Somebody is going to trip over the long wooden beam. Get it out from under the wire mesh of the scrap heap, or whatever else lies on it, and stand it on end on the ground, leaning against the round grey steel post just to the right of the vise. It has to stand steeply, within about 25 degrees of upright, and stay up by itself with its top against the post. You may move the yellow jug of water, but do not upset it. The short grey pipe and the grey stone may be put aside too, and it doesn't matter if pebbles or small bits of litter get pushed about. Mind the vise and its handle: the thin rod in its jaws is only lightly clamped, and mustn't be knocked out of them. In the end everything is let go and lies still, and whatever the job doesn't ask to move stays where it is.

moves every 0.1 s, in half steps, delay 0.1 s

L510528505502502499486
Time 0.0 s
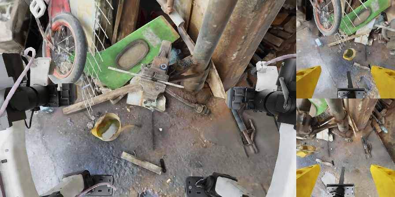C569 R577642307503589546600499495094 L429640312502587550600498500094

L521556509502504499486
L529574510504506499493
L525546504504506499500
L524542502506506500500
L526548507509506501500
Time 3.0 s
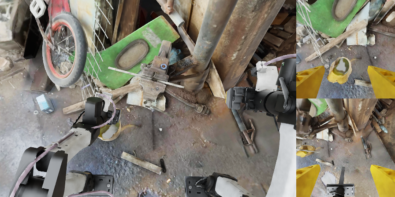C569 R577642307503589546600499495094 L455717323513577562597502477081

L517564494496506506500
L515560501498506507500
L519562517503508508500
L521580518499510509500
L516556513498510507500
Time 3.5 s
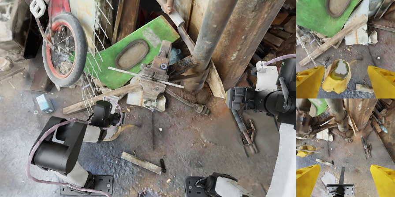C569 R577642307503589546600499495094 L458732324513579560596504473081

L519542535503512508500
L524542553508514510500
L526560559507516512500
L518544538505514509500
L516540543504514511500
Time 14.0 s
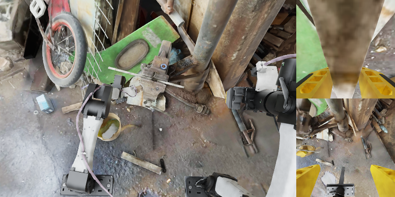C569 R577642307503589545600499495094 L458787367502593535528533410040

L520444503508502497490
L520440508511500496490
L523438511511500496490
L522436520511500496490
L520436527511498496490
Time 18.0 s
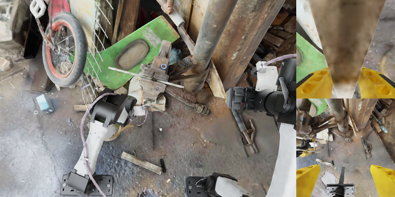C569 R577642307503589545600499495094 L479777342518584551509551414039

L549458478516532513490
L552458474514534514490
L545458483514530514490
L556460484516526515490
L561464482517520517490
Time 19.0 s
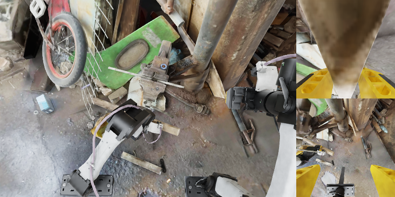C569 R577642307503589545600499495094 L501775321525586544478549416038

L563486515527490516490
L549490518525490516490
L550502507523492517490
L554510502520494520490
L546510502520494518490
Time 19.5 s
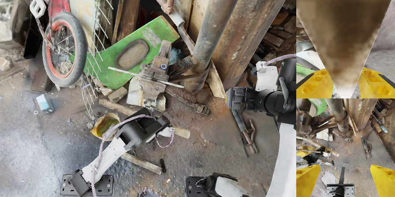C569 R577642307503589545600499495094 L514775318519585549476552418038

L550508497517496517490
L554510495515496518490
L547508500514496516490
L550510492514500516490
L553514487511502519490
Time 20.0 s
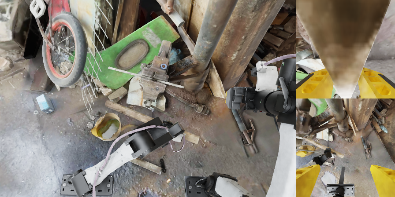C569 R577642307503589545600499495094 L526779312513587548471550418038

L545514490513504517490
L542522480510508516490
L537532474507512519490
L528530479506510517490
L514540469502514518490
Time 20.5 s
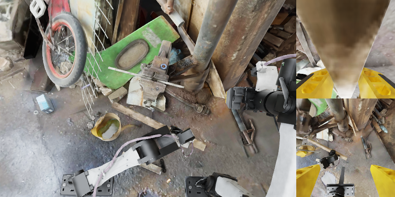C569 R577642307503589545600499495094 L536785305508590544463544418038

L500548466499516522490
L494544477501514519490
L481552473499516520490
L476558470498518522490
L477550479501518521490
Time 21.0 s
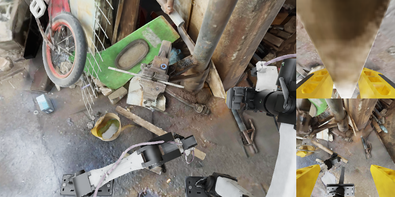C569 R577642307503589545600499495094 L537794296505594535454533417038

L469554475499520522490
L466552478499520520490
L469544484500518517490
L467540486502516516490
L471540490501512515490
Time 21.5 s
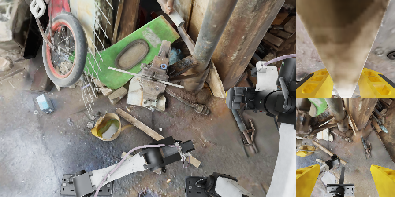C569 R577642307503589545600499495094 L533803289500596528445524420038

L469542490499512513490
L469540490499510513490
L472534493500508511490
L475532494499508509490
L473530495499506509490
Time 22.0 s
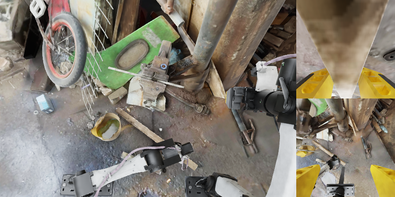C569 R577642307503589545600499495094 L531807287497596528441521422038

L472532493497506510490
L471534490497506510490
L472532489497506510490
L471532490496506508490
L473530491496506508490
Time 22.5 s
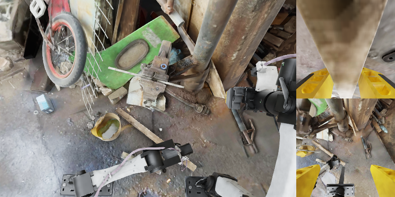C569 R577642307503589545600499495094 L530809286496596528440520423038

L474528493496504508490
L476526494496504508490
L476524494496504506490
L477522496498504505490
L477522496498504505490
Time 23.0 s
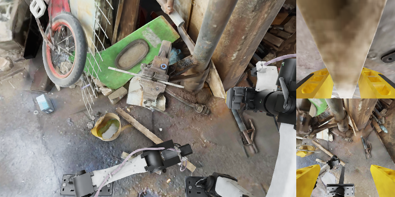C569 R577642307503589545600499495094 L529810285495596527439519423038

L476522494496502506490
L476522494496504506490
L476522494498504505490
L476522494498504505490
L476522494496504506490
L476522494496502506490
L476522494496504506490
L476522494498504505490
L476522494498504505490
L476522494496504506490
L476522494496504506490
L476522494498504505490
L476522494496504506490
L476522494496502506490
L476522494498504505490
L476522494498504505490
L476522494496504506490
L476522494496504506490
L476522494496504506490
L476522494498504505490
L469526492495504510490
L462530490496506512490
L460532489494506513490
L455534487495506515490
L450536486494508517490
L448538485494508517490
L445540484494508517490
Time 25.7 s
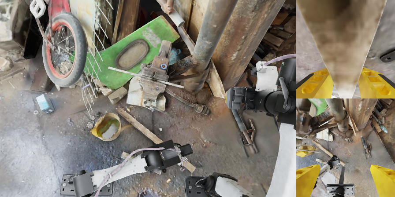C569 R577642307503589545600499495094 L529810285494596526438517424038

L446538486495506517490
L446538486495504517490
L446538488497504514490
L447536490497504514490
L446536488497504514490
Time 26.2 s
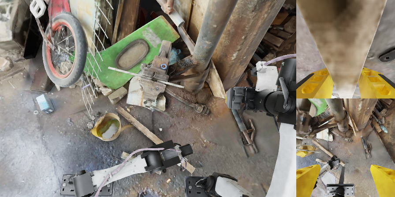C569 R577642307503589545600499495094 L529811285493596526436515424038

L446536488497504514490
L446536488497504514490
L446536488497504514490
L446536488497504514490
L449534489496502512490
L450532491496500512490
L450532493496500512490
L450532493496500512490
R500500500500500500481 L475516496498500505538
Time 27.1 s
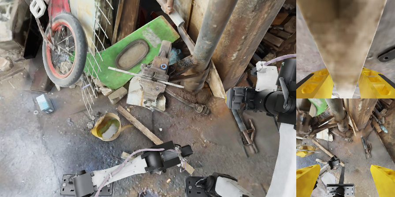C569 R577642307503589545600499495094 L529811284492596526435515426038

R500500500500500500481 L500500500500500500538
R500500500500500500491 L498502501500500500530
hold
R482524492497496497500 L494474496
R466546483495492493500 L491448493
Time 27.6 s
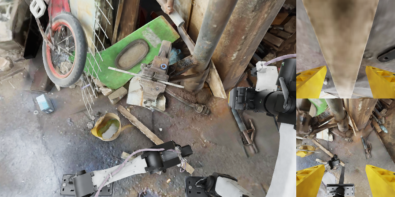C569 R577643307502589545600499496076 L528811284492596526435515426073

R452562473492488490500 L490422491
R468540478497494491500 L518428502502498495500
R471540479497496491500 L510434492504498492500
R468548478496496489500 L487444475
R457562471494492489500 L461446457
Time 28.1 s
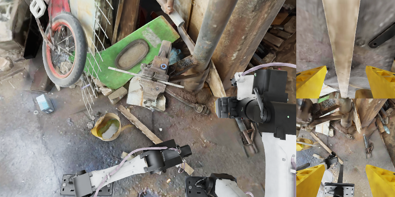C569 R568654303503591541600495505076 L524802282492596526435514425074

R473542480497498491500 L479458465
R475542479498498490500 L483462466
R471550479498496490500 L480464463502498495500
R462564471496494489500 L463462452
R477544479497498491500 L476470464
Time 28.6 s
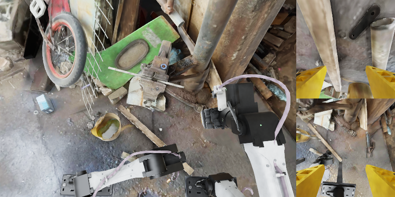C569 R559665298505593537598489515076 L515796274490596526435513425074

R478544480498500490500 L478472463
R473550480500498489500 L477470460502498495500
R464564473498494488500 L466466449
R480544480499498492500 L479472461
R480544482499500492500 L479476461
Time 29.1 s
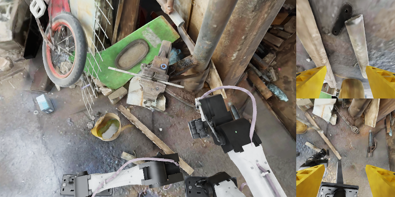C569 R552677293508594533596484523076 L506793265490596526434513426074

R474550482501498491500 L481478454502496493500
R464566473498494490500 L472476440500498496500
R480546480499498492500 L481480454
R480548482498500490500 L483482453500494496500
R474556482498498490500 L483482449502494493500
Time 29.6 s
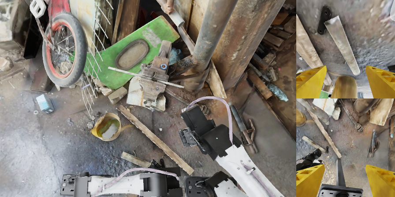C569 R545687289510594532593480531076 L498791255490596526433513427074

R467574474495494487500 L474482435502496493500
R482552481497498491500 L483484453500494494500
R483550483498498490500 L483484453500492494500
R477556483500496489500 L481484447500492494500
R469572475497494486500 L475484432500496494500
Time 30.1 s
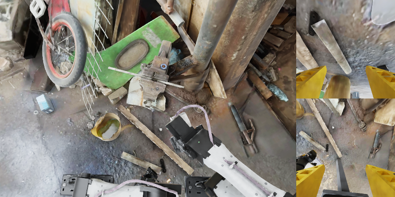C569 R538698285513594531589476538076 L493790245491596527434514427074

R484554480498498488500 L481486449499494496500
R485552482498498490500 L488486462499492496500
R477558485499496492500 L492486467500492494500
R473574478498492488500 L486486462500494496500
R487554481498496488500 L485486471
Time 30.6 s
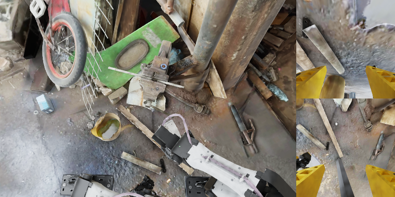C569 R531711281515595529585472545076 L488789236492596527434515427074

R487554483498498488500 L493488481499494498500
R481560490498496490500 L498488488
R476576487496492489500 L497488486
R491554486496496489500 L498488488
R490554491496496489500 L499488492
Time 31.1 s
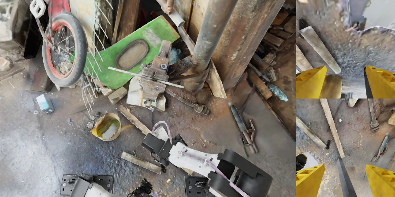C569 R525724279520595526580469551076 L487789232493596526435516425074

R481562501497494491500 L500488496
R474576503497492491500 L501488497
R475550507498494494500 L503490497
R467546514499492496500 L502494499
R460554523497492499500 L498496501
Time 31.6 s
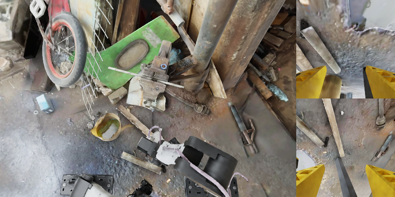C569 R524738277526594522576466555076 L487788231493596526436516425074

R458572524494490496500 L498496501
R472550517495490498500 L498496501
R473552519495492498500
R468560524495492498500
R464576530492490496500
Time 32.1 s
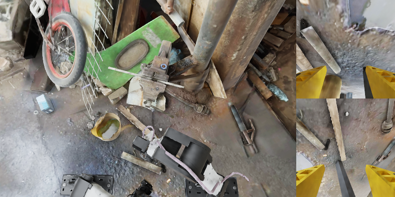C569 R519750280528594520572465560076 L487788231493596526436516425074

R479554523493494498500
R480554527494494500500
R478562532494494500500
R473578536493492498500
R484556525493494498500
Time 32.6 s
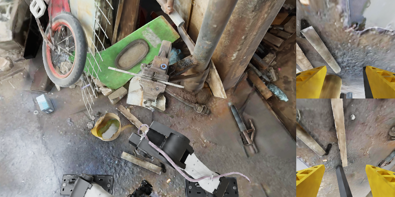C569 R514766285530594516568467566076 L487788231493596526436516425074

R484556527493494498500
R481560530494494500500
R481566530493494498500
R487560524493494498500
R490536519
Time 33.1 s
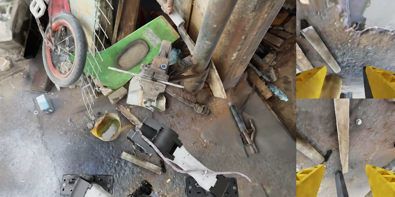C569 R511778289532594514564468570076 L487788231493596526436516425074

R492530518
R494528517496498501500
R493532515
R497530514
R496526512497498499500
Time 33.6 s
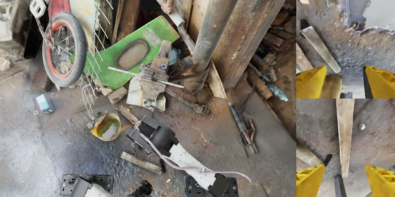C569 R510782291531594513563469571076 L487788231493596526436516425074

R498522511
R497516510
R501516508496500500500
R502520510
R503518509
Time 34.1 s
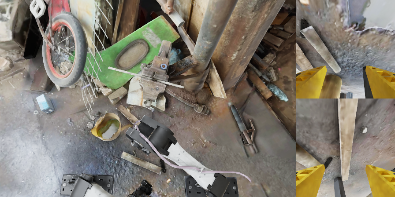C569 R509785292531594513562470572076 L487788231493596526436516425074

R504514505
R503508503
R501508504
R501506504
R503506503
R503506503
R503506503
R503506503
R503506503
R503506503
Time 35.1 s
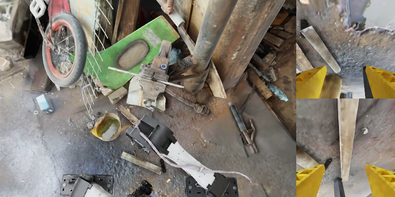C569 R509787293531594512562470573076 L487788231493596526436516425074

R503506503
R503506501
R503506501
R503506501
R501504502
R501504502
R501504502
R501504502
R503504501
R503504501
R503502501
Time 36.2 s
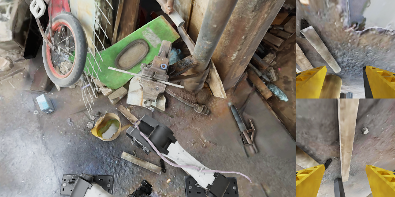C569 R509787293531594512562471573076 L487788231493596526436516425074

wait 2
R502530512499502498492
R502558523501504497492
R505564524501506497500
R511562519
R509556520
R505546519504502499500
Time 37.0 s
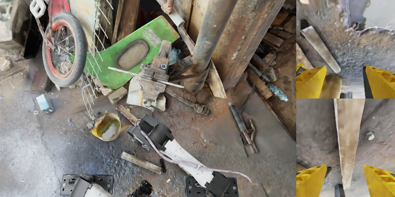C569 R509800297532594510565471571069 L487788231493596526436516425074

R508538516
R507532514
R508528516
R507524514
R507520512
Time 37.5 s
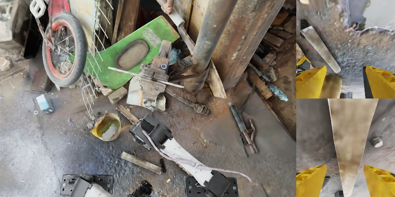C569 R511807298533594509565471570069 L487788231493596526436516425074

R505516513
R505516513
R505516513
R505514513
R504510511
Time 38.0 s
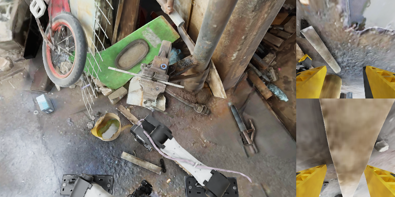C569 R512810299533594508565471570069 L487788231493596526436516425074

R504504511
R502502510
R502500510
R502500510
R503500509
R502500510
R503500509
R502500510
R503500508
R503500509
R503500509
R503500508
R503500508
R503500508
R503500508
R503500508
R503500508
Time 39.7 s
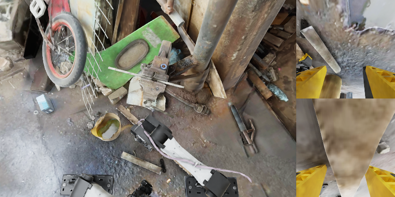C569 R512811299533594509565471570069 L487788231493596526436516425074

R502500506
hold
hold
hold
R501502502500500500460
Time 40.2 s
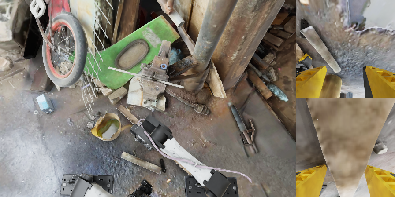C569 R512811300533594510564469570069 L487788231493596526436516425074

R500502500500500500460
R498500501501500502460
R497502499499500503460
R497502499499500503460
R497502499499500503460
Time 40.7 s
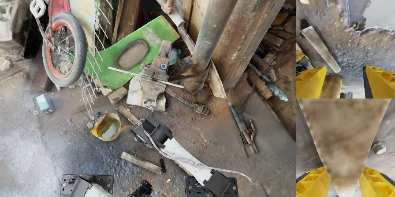C569 R513811300534593511564468570044 L487788231493596526436516425074

R483456500501502504490
R469410503503504508490
R444372504506510511490
R413348517514514514460
R407378530517512517460
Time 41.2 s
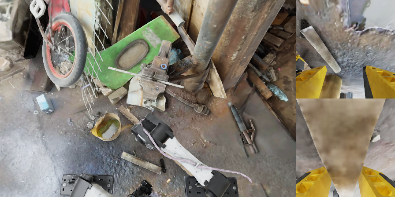C569 R514803298535593508566469569042 L487788231493596526436516425074

R422416526514508516460
R458450513508506510490
R482470502503504503490
R485470499
R485470501
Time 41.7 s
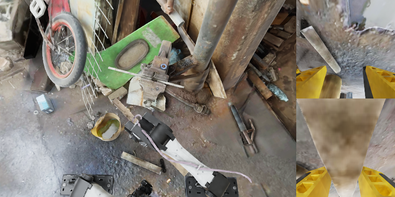C569 R504794301529595512570470565042 L487788231493596526436516425074

R484470502
R485470501
R484470502
R484470502
R484470502
R484470502
R484470502
R484470502
R482472502
R477474508504500505490
R479480512504500505490
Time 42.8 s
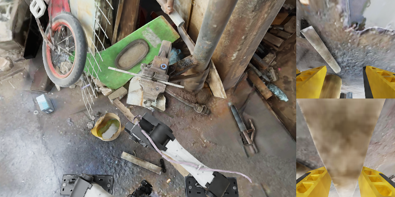C569 R505792300531595511570469564042 L487788231493596526436516425074

R486486509
R489488506
R489490506
R489490506
R489490506
R489490506
R489490506
R489490506
R498468484503516503490
R509448460504532505490
R520440444503546508490
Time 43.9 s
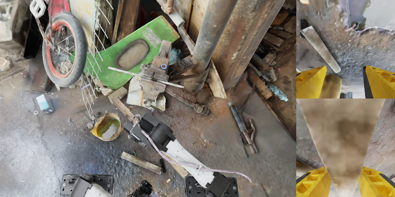C569 R504789299530595511573469562042 L487788231493596526436516425074

R528444438503552509490
R541458438503556509490
R552466438503556509490
R536484459503542508490
R541486461503542508490
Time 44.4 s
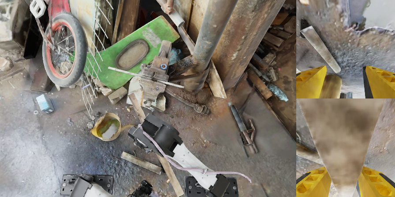C569 R512777287529596505589471537042 L487788231493596526436516425074

R550486462505544509490
R544488469503536508490
R558488468502538506490
R567492469503542508490
R559490476502536506490
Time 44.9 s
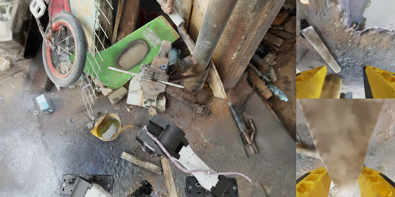C569 R520773280524597503596476515042 L487788231493596526436516425074

R567490473502538506490
R573490473503540509490
R564490477502536506490
R573488478501538504490
R574484481505538509490
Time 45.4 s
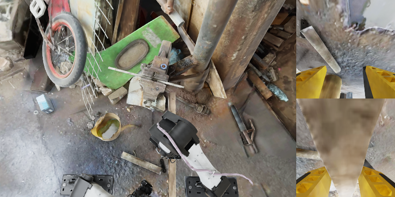C569 R532769276519598502598481491042 L487788231493596526436516425074

R565484487505532507490
R577472495509532507490
R583462506514532510490
R591442533527528509490
R586434549532518505490
